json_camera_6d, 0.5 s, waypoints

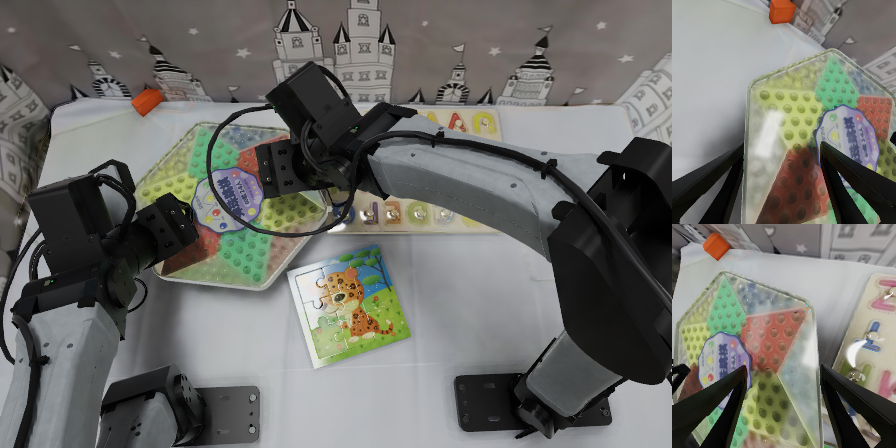R -67 -76 672, -44 0 90, 88 -21 43, 76. L -240 -2 650, 2 -31 95, 88 -44 -16, 76. Camera 684, 1 -35 -94
{"right": {"position": [-0.067, -0.076, 0.672], "rotation": [-0.186, -0.979, -0.087, 0.880, -0.205, 0.429], "gripper": 0.076}, "left": {"position": [-0.240, -0.002, 0.650], "rotation": [-0.471, -0.843, -0.261, 0.882, -0.442, -0.165], "gripper": 0.076}}

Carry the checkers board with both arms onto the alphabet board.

{"right": {"position": [-0.013, -0.094, 0.649], "rotation": [0.028, -0.988, -0.152, 0.874, -0.049, 0.484], "gripper": 0.075}, "left": {"position": [-0.161, -0.069, 0.641], "rotation": [-0.313, -0.891, -0.330, 0.925, -0.206, -0.320], "gripper": 0.075}}
